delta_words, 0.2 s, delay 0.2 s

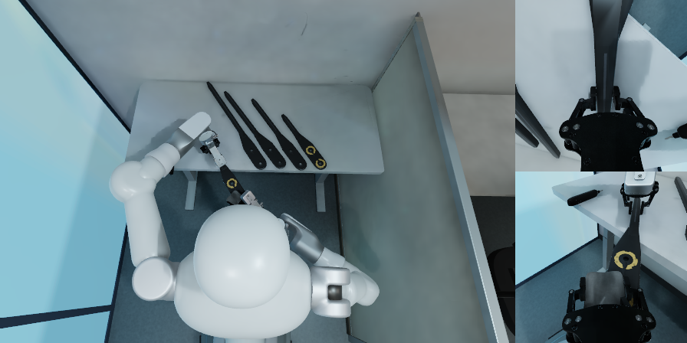R -72 1179 354, -69 40 61, 66 0 75, 58. L -186 1184 589, 4 99 13, -84 11 -54, 24. Camera 1202, 2 93 38, 100 -2 0

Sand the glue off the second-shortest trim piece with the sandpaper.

R right 38 down 3 near 3 tipnear 1 close 18 L left 1 tipaway 0 close 13
